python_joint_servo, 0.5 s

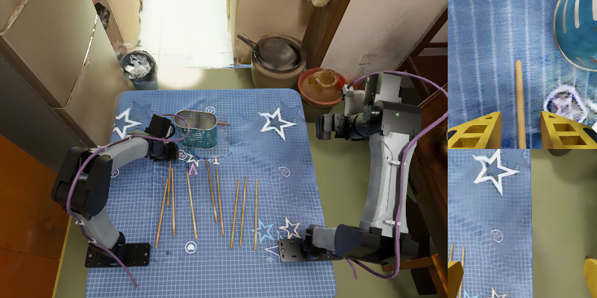R joints -13 77 98 -84 -6 -11, 274 -355 302, 46 0 -89, -2 -100 0, 93. L joints -21 105 60 -25 1 -22, 356 167 15, 31 -14 -94, -2 -99 14, 28. Camera -110 -19 920, 47 -2 -88, -3 -100 1
right.servo_j([-0.221, 1.342, 1.705, -1.458, -0.098, -0.184])
right.gripper.move(0.093)
left.servo_j([-0.369, 1.827, 1.044, -0.443, 0.023, -0.377])
left.gripper.move(0.028)

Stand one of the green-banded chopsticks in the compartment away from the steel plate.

left.servo_j([-0.369, 1.830, 1.045, -0.443, 0.018, -0.377])
left.gripper.move(0.011)
